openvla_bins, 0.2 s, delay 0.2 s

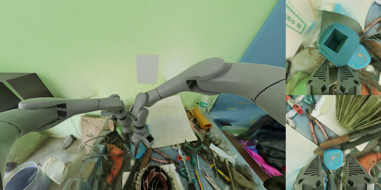R -13 377 604, 1 87 50, -71 36 -60, 105. L -92 348 728, 19 82 54, 33 47 -82, 35. Base. Camera 702, -1 -86 -51

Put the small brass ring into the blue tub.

128 128 128 128 128 128 225 129 131 129 127 128 127 78 128 128 128
